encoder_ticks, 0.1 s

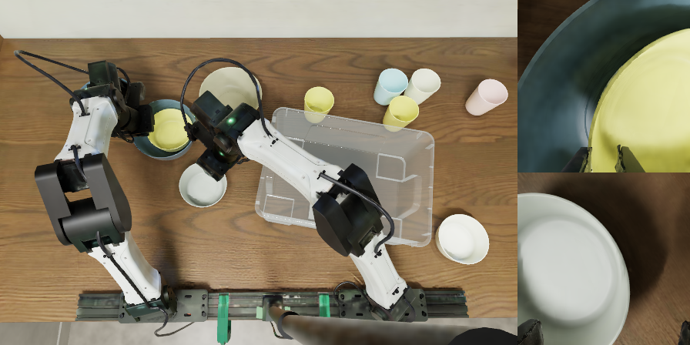R joints 46 130 114 -59 -11 -6, 327 134 92, 2 30 -95, 80 -58 -17, 62. L joints 12 116 87 -47 11 7, 430 321 73, 27 -13 -96, 7 -99 15, 14. Camera 25 40 904, 32 -1 -95, 0 -100 1
2575,3531,3347,1372,1920,1975,62,2188,3366,3038,1513,2175,2126,14

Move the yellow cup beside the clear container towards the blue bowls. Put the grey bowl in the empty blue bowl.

2527,3475,3455,1271,1980,2070,93,2173,3262,3065,1438,2171,2141,36
